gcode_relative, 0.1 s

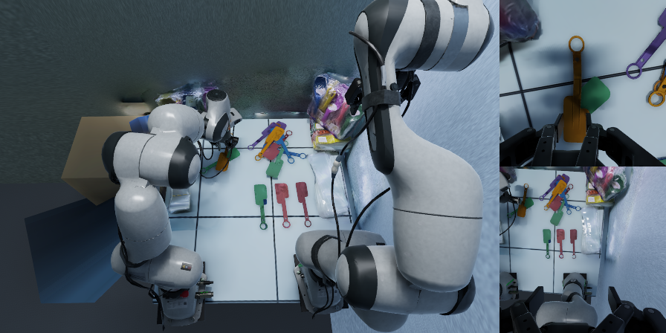R 271 -321 614, 0 0 -100, 0 -100 0, 90. L 534 83 75, 1 1 -100, -24 -97 -1, 36. Camera -171 4 1183, 48 -2 -88, -7 -100 -1

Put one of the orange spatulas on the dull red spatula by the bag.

T2 G91 G1 X0.1 Y0.4 Z0.4 A0.0 B0.0 C0.0 S35.2
